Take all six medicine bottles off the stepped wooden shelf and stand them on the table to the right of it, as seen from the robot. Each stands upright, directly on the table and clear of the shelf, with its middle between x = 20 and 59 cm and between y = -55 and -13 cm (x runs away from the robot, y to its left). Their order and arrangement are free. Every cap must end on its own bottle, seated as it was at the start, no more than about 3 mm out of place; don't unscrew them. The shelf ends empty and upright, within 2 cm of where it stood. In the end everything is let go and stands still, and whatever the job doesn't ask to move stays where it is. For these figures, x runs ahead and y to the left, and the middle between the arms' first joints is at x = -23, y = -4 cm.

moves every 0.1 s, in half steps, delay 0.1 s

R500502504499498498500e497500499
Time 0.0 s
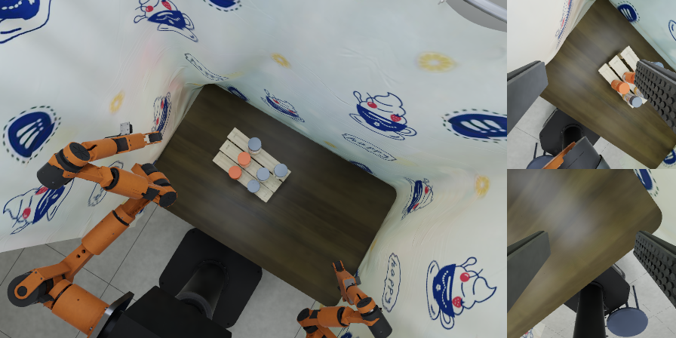C584 R576822190501600503526502403072e546802156 L421747305514595528597481515073e434738265

R509508518499496491500e494502501
R506514541500492484500e482506501
R502520562501486478500e472508503
R494524583502478473500e464510503
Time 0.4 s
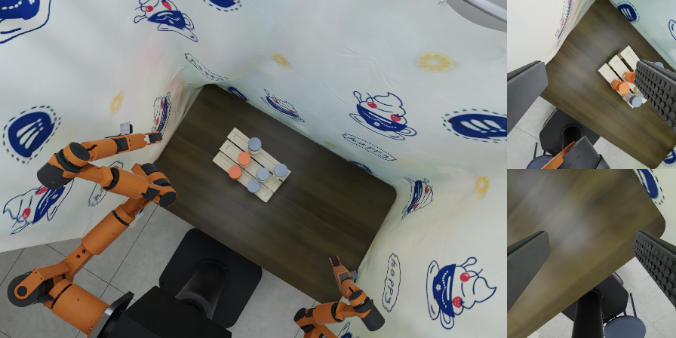C584 R575825196508600503531500405072e543803156 L421747305514595528597481515073e434738265

R480524603506474466500e457512502
R463522622509470464500e450512502
R442518637514466466500e448510503
R417512645519462465500e446510500
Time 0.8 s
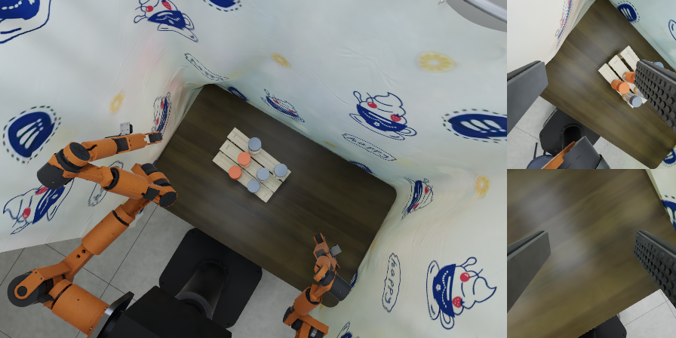C584 R568829219530595512549496413072e533806157 L421747305514595528597481515073e434738265

R392508646523460468500e445508498
R368504642525458471500e448508498
R348498632528456476500e451506496
R337494618528458481500e456504496
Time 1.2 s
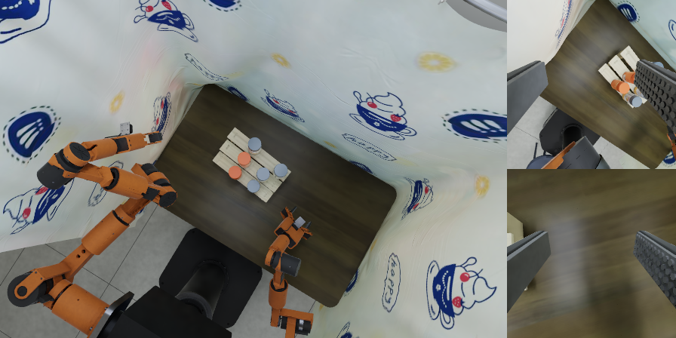C584 R542830249542582539572496430072e521807156 L421747305514595528597481515073e434738265

R338492595526460485500e460502499
R349490574523464488500e466500497
R368492553518470491500e474500499
R402496535513478495500e481500500
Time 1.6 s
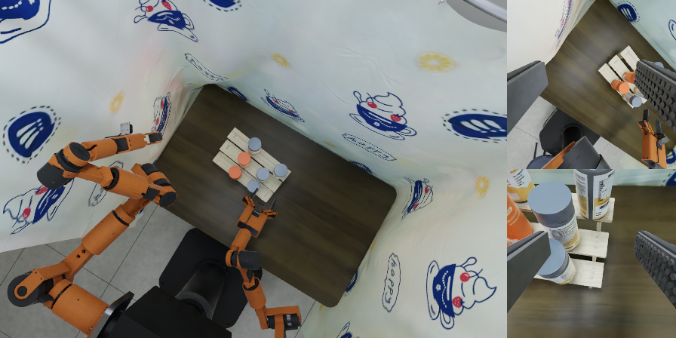C584 R508828268535568564588500453072e513808155 L421747305514595528597481515073e434738265

R447498520508488498500e492500498
R486502508e500500500
R504502502
R508502502
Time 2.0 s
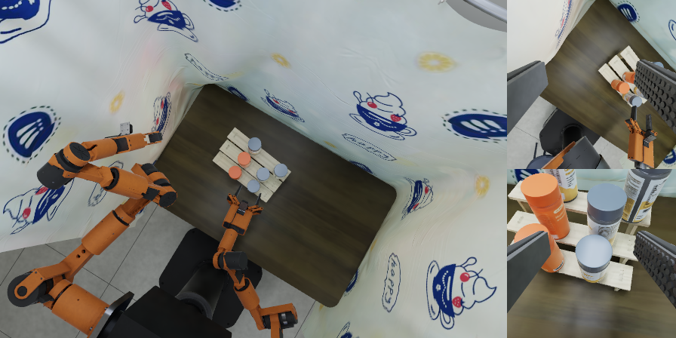C584 R497827271530565570592501460072e510808155 L421747305514595528597481515073e434738265

R510504501
R510504501
R508504502
R505502501
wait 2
R502512503
R504524507
R505528509
R505526509e526500508
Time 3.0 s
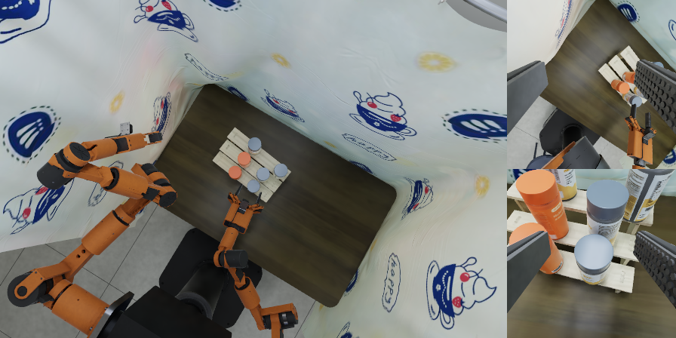C584 R497830273530564570592501460072e511808155 L421747305514595528597481515073e434738265

R506526506e529498510
R507526508
R505528509
R505528509
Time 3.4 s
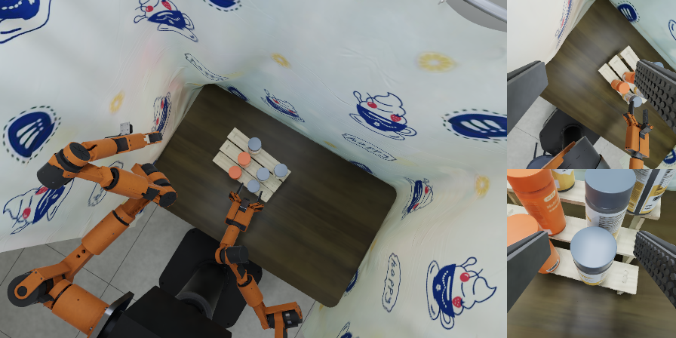C584 R498836274530565570592501460072e514808156 L421747305514595528597481515073e434738265

R505516504
R502516503e520496509
R504524507e522496510
R508526509
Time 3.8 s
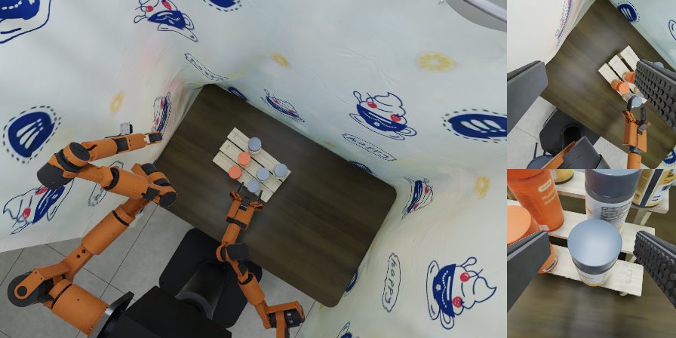C584 R499841275530565570592501460072e516808156 L421747305514595528597481515073e434738265

R505526509
R504526507
R504526507
R504526507
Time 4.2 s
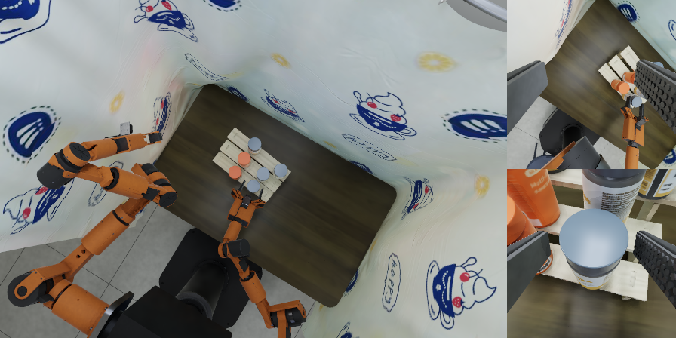C584 R500846277530565570592501460072e518808156 L421747305514595528597481515073e434738265

R504522507e513498506
R505518504e513496506
R505512504500500500492
R501508502500500500492
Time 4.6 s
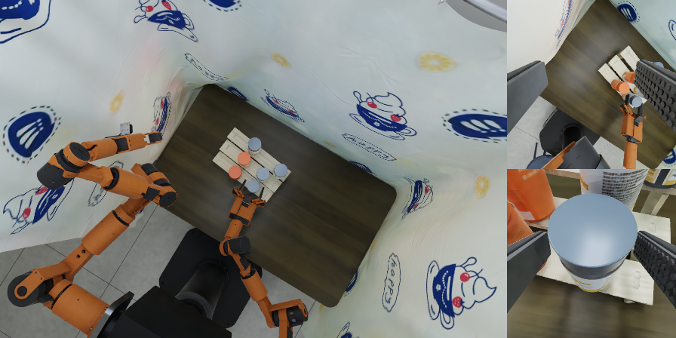C584 R500850278530565570592501460071e519808157 L421747305514595528597481515073e434738265

R501504502500500500468
R500502500500500500474
R500500500500500500483
R500500500500500500488
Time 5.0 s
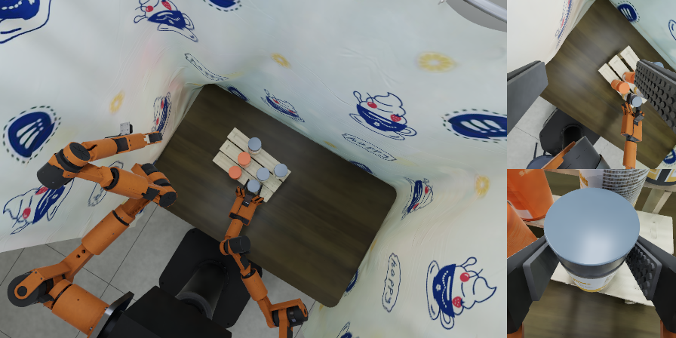C584 R501851278530564570592501460050e519808157 L421747305514595528597481515073e434738265

R500500500500500500488
R500500500500500500488
R497490495
R491480489
R490476487
R490476487
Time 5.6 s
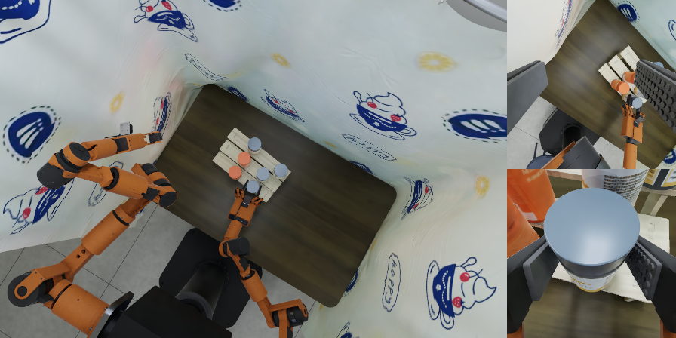C584 R500849277530564570592501460050e519808157 L421747305514595528597481515073e434738265

R490478487
R491480489
R494490494
hold
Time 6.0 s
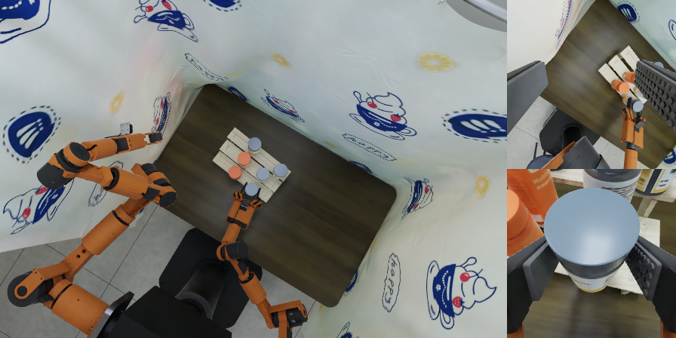C584 R498845275530564570592500460050e519808156 L421747305514595528597481515073e434738265

hold
hold
R507498496501502502490e495504491
R524498486504510507490e482516466
R557502466505520513490e466526434
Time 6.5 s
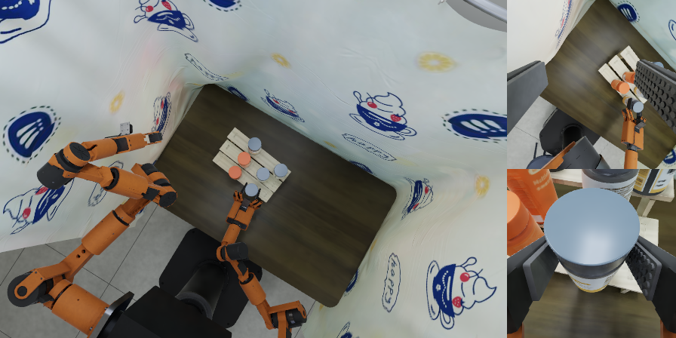C584 R499844274531564570591502458050e517809153 L421747305514595528597481515073e434738265

R598512442505530513490e454532407
R644526409503540510490e445530388
R678540373500546504490e441524377
R694552340493548497490e443514378
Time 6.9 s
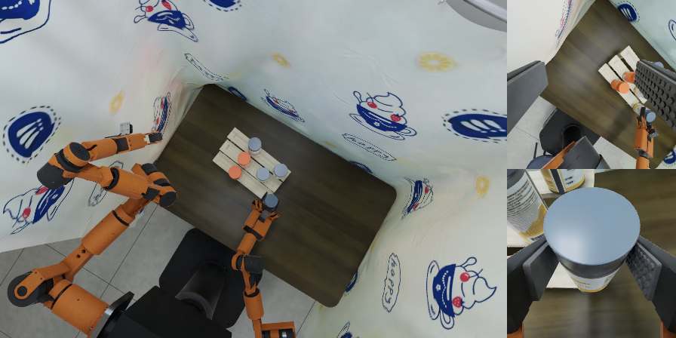C584 R523846260542564564578511438050e507814135 L421747305514595528597481515073e434738265

R683552326489544490490e450504393
R648542342488534488490e462498413
R590526393490520492490e477496446
R533510457496508498490e490498480
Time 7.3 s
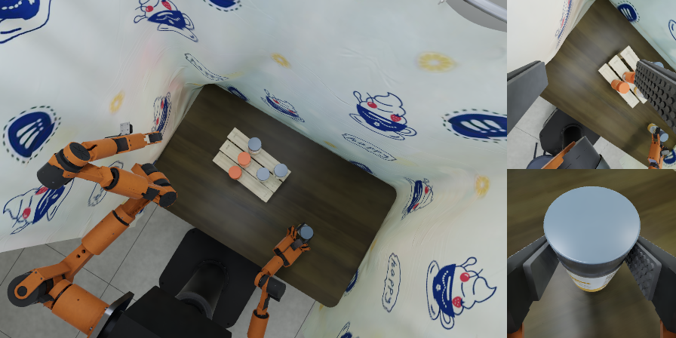C584 R558856228562565545558502418050e498816115 L421747305514595528597481515073e434738265

R507502491
hold
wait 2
R500512500500500500508
R500524500
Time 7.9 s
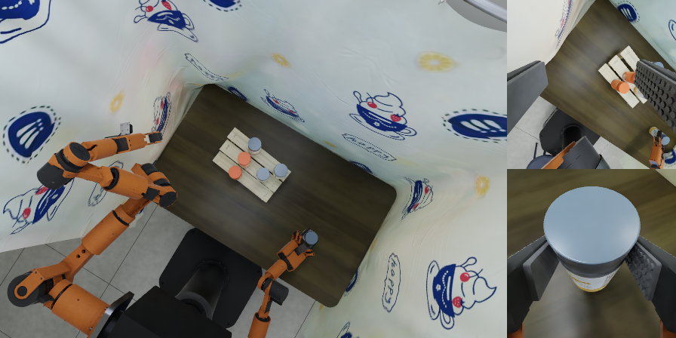C584 R560857225563564543556501417050e498816113 L421747305514595528597481515073e434738265

R500528500
R500516500
R500508500e520504498
R500508500e522506498
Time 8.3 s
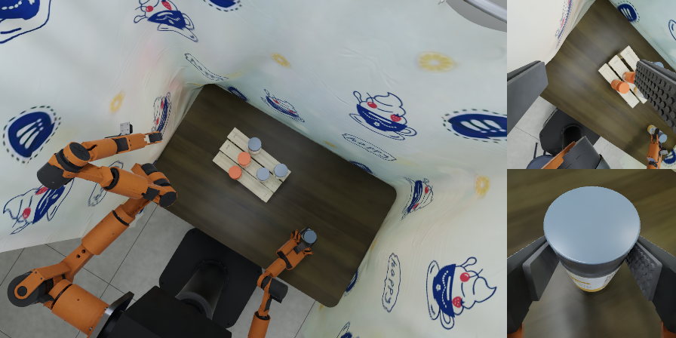C584 R560860225563565543556501417050e498816113 L421747305514595528597481515073e434738265

R502506499499500498522
R500502500500500500522
R500500500500500500518
R500500500500500500506
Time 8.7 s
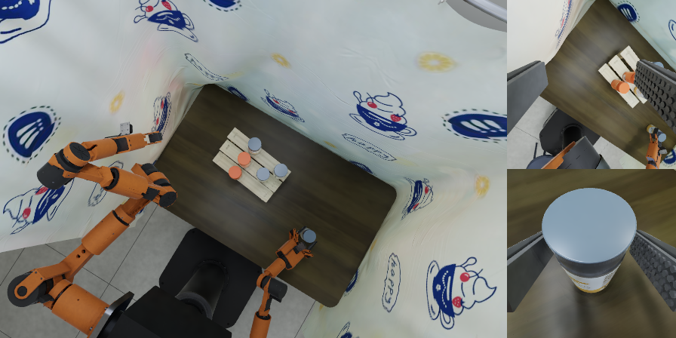C584 R560861225563564543556501417070e501816112 L421747305514595528597481515073e434738265

hold
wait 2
R496490498
R492478495
R490474494
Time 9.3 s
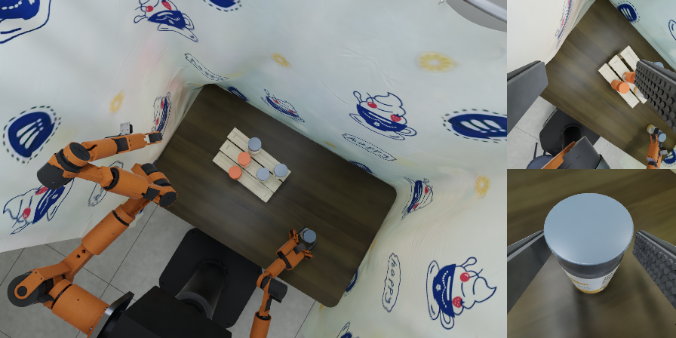C584 R560860225563564543556500417071e500816112 L421747305514595528597481515073e434738265

R489474493
R489474493
R491476493e508502498
R495484496e513504499
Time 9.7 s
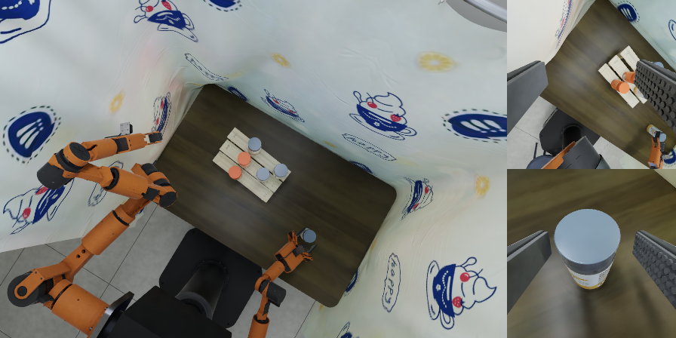C584 R557854223563564543556500417071e499816112 L421747305514595528597481515073e434738265

R493482497
R491476493
R490474494
R490476494
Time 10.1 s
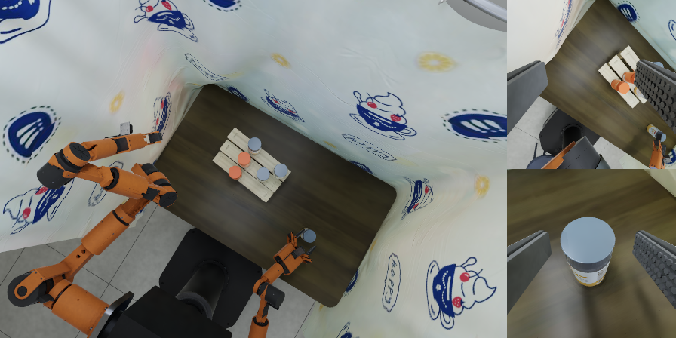C584 R556850222563564543556500417071e499816111 L421747305514595528597481515073e434738265

R490474494e507502500
R490474492e510502501
R493482497
R499494498
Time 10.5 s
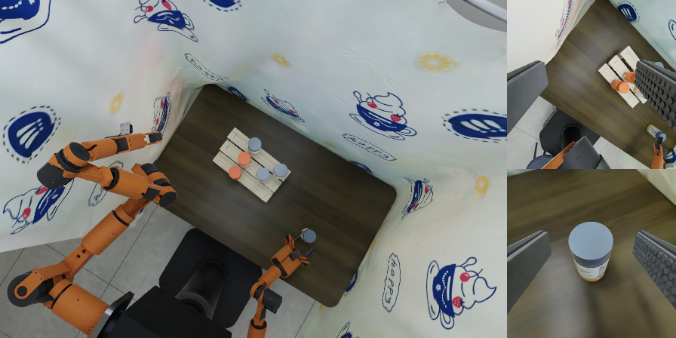C584 R554845221563564543556501417071e499816112 L421747305514595528597481515073e434738265

hold
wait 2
R485502518499498503500e501500513
R448504566501492506500e504500549
R401498622504484511500e506494592
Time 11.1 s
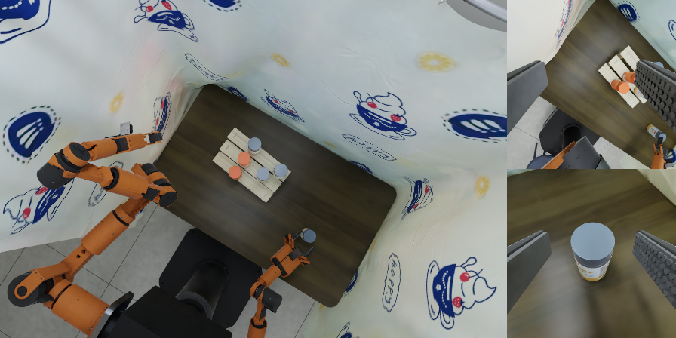C584 R552845224562565544557501418071e500816116 L421747305514595528597481515073e434738265

R363484661504478511500e507484629
R345466674504474507500e507470649
R346452664503474501500e507456652
R365442641500476493500e504444644
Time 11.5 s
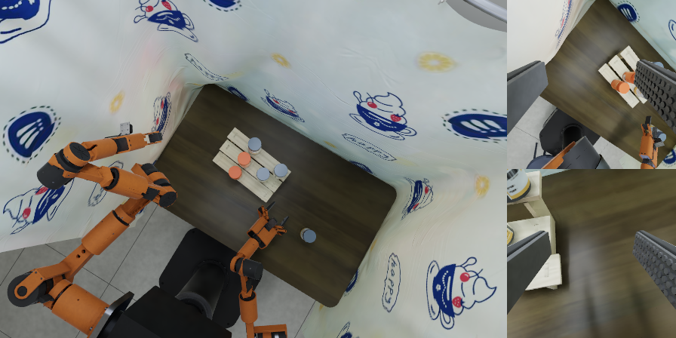C584 R523842256550568554569507428071e501812140 L421747305514595528597481515073e434738265

R394440612498480489500e502440625
R429450577500488488500e500448593
R462466546501494490500e501466556
R485486518e500486523
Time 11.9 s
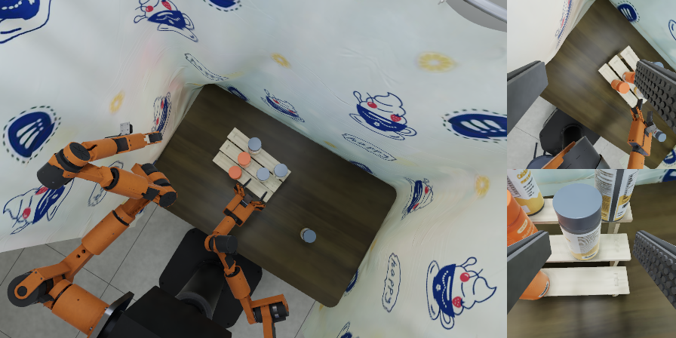C584 R503831277548564560578501437071e502802163 L421747305514595528597481515073e434738265

R498496504
hold
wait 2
R507508508
R511516514
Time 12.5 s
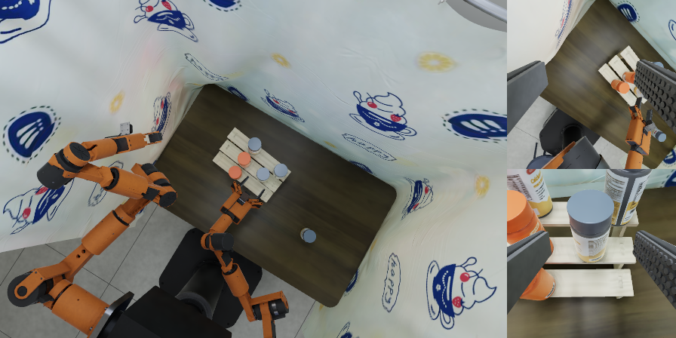C584 R502831277548564560578500438071e502800165 L421747305514595528597481515073e434738265

R513516518
R513516518e532490523
R516516519e539490526
R517514518
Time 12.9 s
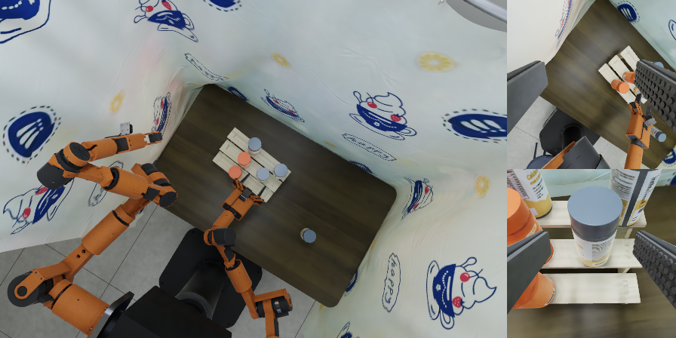C584 R505835281547564560578500438071e505799168 L421747305514595528597481515073e434738265

R515514517
R513514518
R513516518e523488519
R514516520e527488521
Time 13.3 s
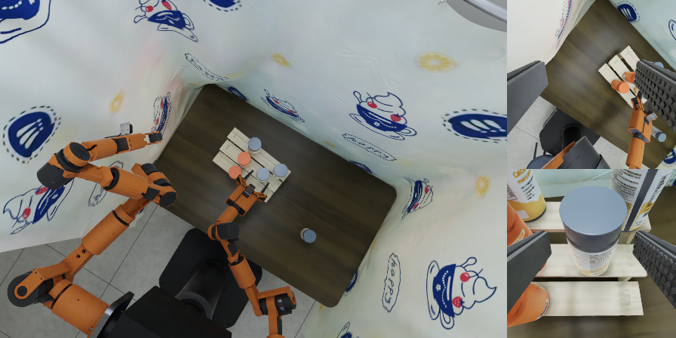C584 R507838284547564560578500438071e508798170 L421747305514595528597481515073e434738265

R517514520
R515514517
R509510511500500500493
R504504507500500500493
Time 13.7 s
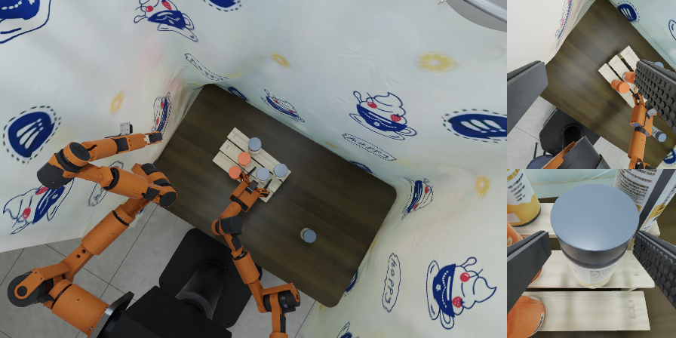C584 R510841288548564560578500438070e512796173 L421747305514595528597481515073e434738265

R501502502500500500468e512494509
R500500500500500500473e514496508
R503498501500500500483
R501500502500500500489
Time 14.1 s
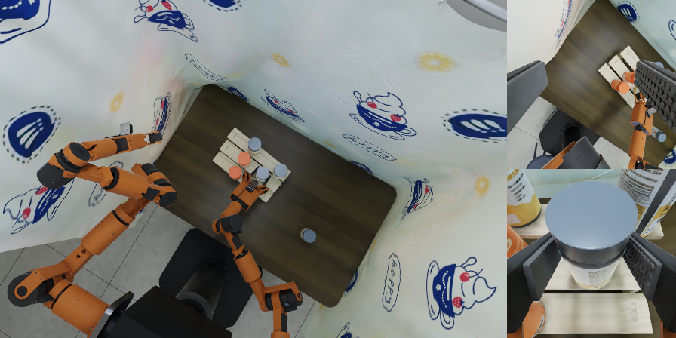C584 R510841289547564560578500438050e513795174 L421747305514595528597481515073e434738265

R500500500500500500489
R500500500500500500489
R493496492
R487490482
R486488480
R485490483
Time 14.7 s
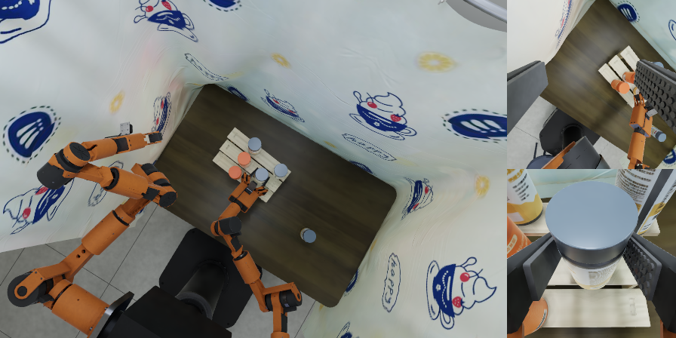C584 R508840287547564560578501438050e513796174 L421747305514595528597481515073e434738265

R486492485
R489492486
R491492489e508498502
R491494489e509498504
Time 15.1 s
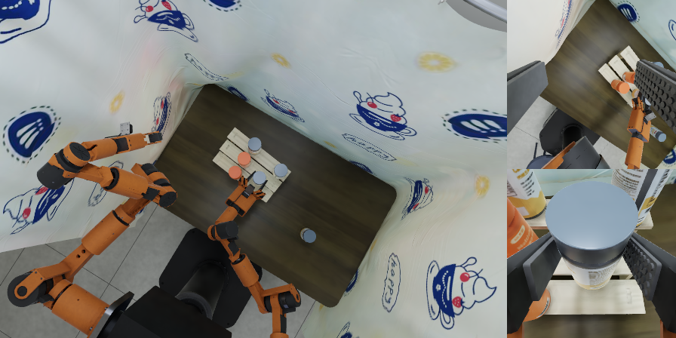C584 R506838283547565560578501438050e512797172 L421747305514595528597481515073e434738265

R492494491
R492494491
R493494492
R495496491
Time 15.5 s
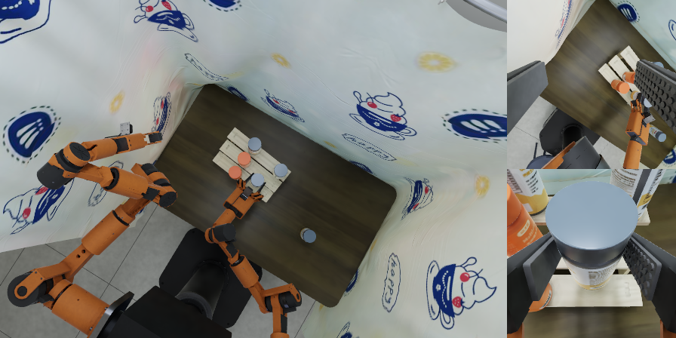C584 R504837281547564560578500438050e513797173 L421747305514595528597481515073e434738265

R495496491
R494496494
R495496496
R495496496
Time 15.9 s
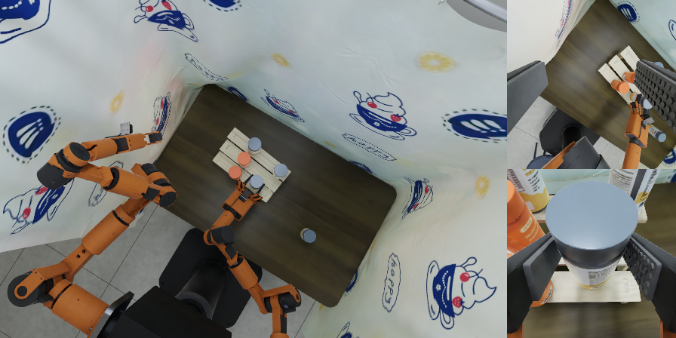C584 R503836280547564560578501438050e513797172 L421747305514595528597481515073e434738265

R497498495
R497498495
R497498495
R496498498
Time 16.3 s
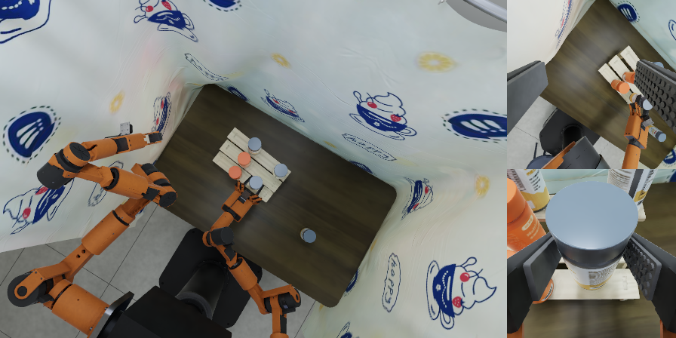C584 R503835279547564560578501438050e512798172 L421747305514595528597481515073e434738265

R498498497
R498498497
R496498498
R496498498
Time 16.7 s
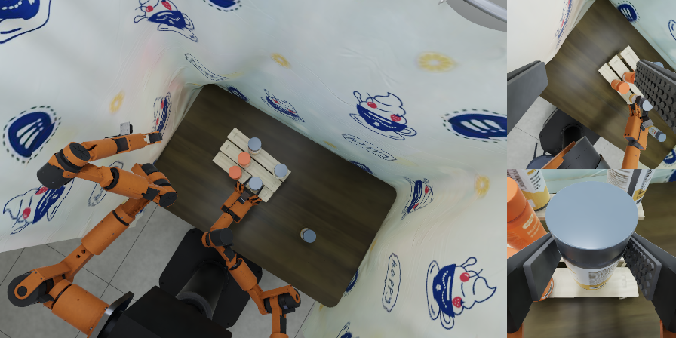C584 R502835278548564560578500437050e512798171 L421747305514595528597481515073e434738265

R498498497
R498498497
R498498497
R498498497
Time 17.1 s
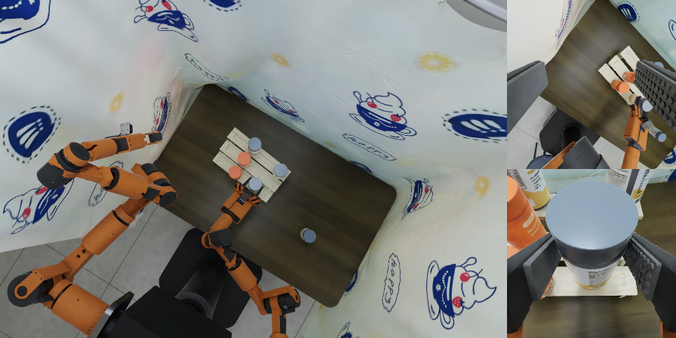C584 R502835277548564560578500437050e512798171 L421747305514595528597481515073e434738265

R498498497
hold
hold
hold
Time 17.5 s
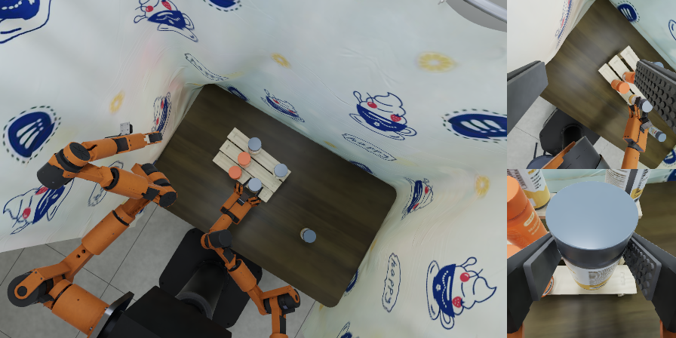C584 R502835277548564560578500437050e512799170 L421747305514595528597481515073e434738265

hold
R509502499e504504495
R539508495499502505490e514516480
R583516488497506511490e526530461
R635522476497510511490e540540441
R676520460500514507490e545546427
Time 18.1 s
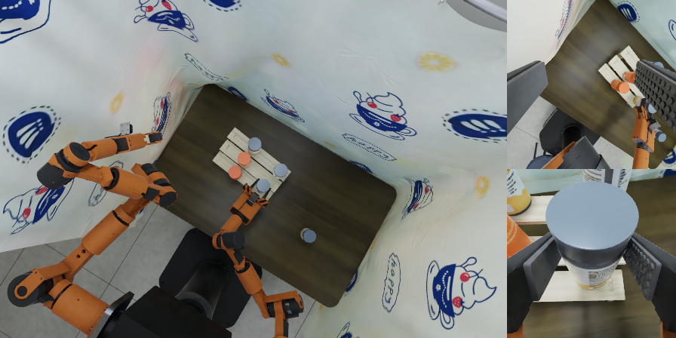C584 R517837275546568557576503435050e517803163 L421747305514595528597481515073e434738265

R712514441501518502490e548544416
R727508420501522497490e547540414
R717500410500522493490e543530421
R676494416501516490490e534522433
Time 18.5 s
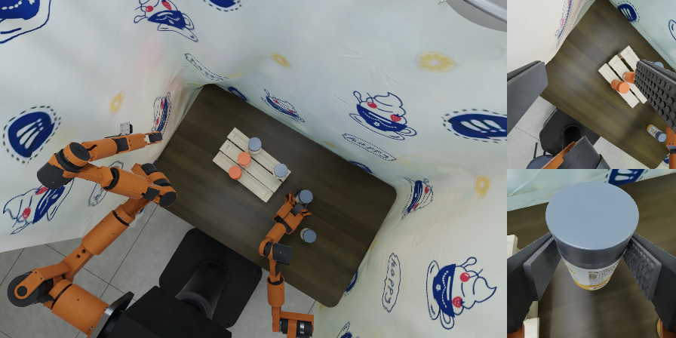C584 R556838263553567552568503427050e525811150 L421747305514595528597481515073e434738265

R611494443500510493490e520514455
R543500474e508504481
R507500496
hold
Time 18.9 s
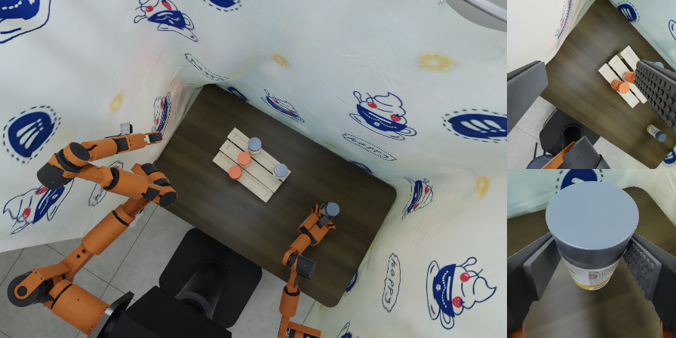C584 R577838253559565548563500422050e529813141 L421747305514595528597481515073e434738265

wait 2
R503522501e494502494
R504574502e483508480
R500614500e475512470
R495598496e480508475
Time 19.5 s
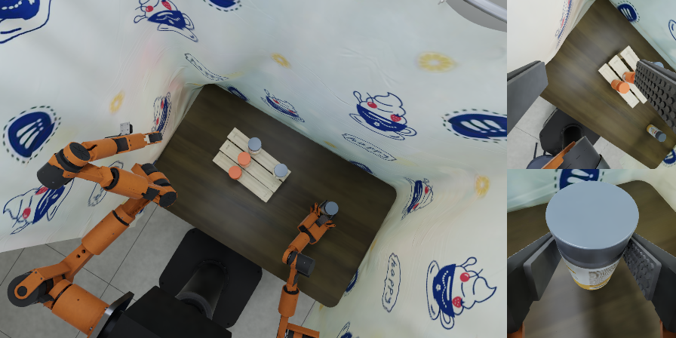C584 R577847253559565549563500423050e527814139 L421747305514595528597481515073e434738265

R495546496e491504489
R499510498
hold
hold
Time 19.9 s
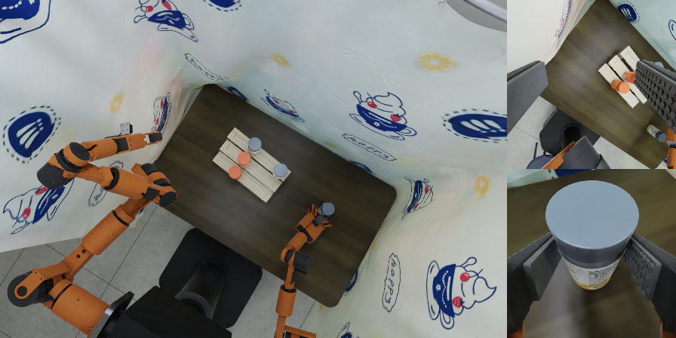C584 R577857252559565548563500423050e525815136 L421747305514595528597481515073e434738265

hold
R500510500500500500508
R500524500
R500526500
R500516500
R500510500
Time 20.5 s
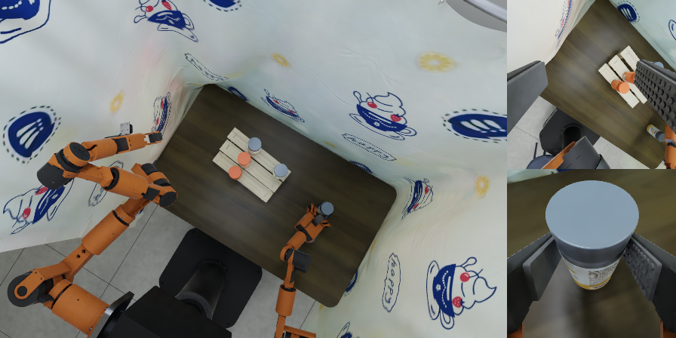C584 R576860253559565548563500423050e525815136 L421747305514595528597481515073e434738265

R500506500500500500523
R500502500500500500523
R500500500500500500517
R500500500500500500505
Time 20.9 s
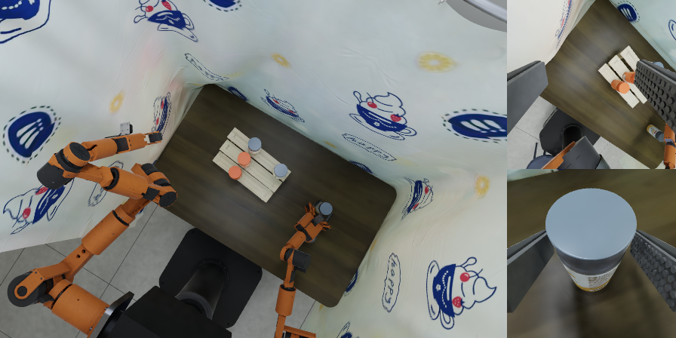C584 R576861253559565549563500423069e525815136 L421747305514595528597481515073e434738265

hold
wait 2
R495490496
R490480492
R489476490
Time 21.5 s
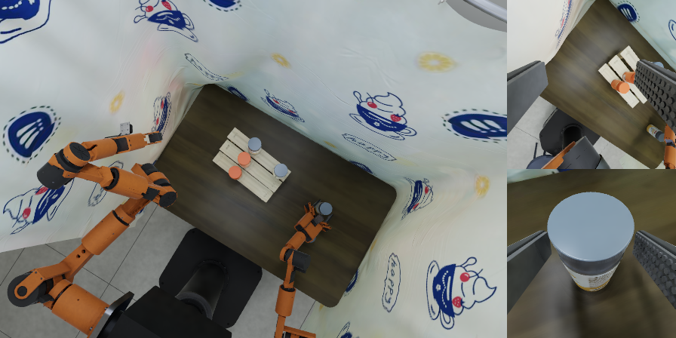C584 R576860253559565549564501423071e525815135 L421747305514595528597481515073e434738265

R488476491
R489480493
R489480490
R489478490
